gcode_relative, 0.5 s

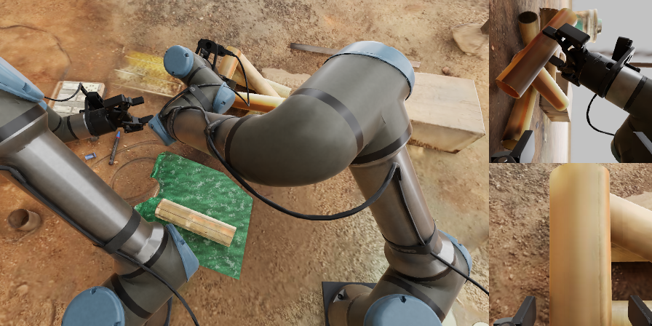R 725 106 104, 55 -25 -80, -42 -91 0, 83. L 549 311 172, 34 -94 0, 0 0 100, 87. Camera 72 -4 825, 42 2 -91, 2 -100 -2

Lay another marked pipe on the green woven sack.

T1 G91 G1 X4.8 Y-2.1 Z-4.8 A0.0 B0.0 C0.0 S43.4
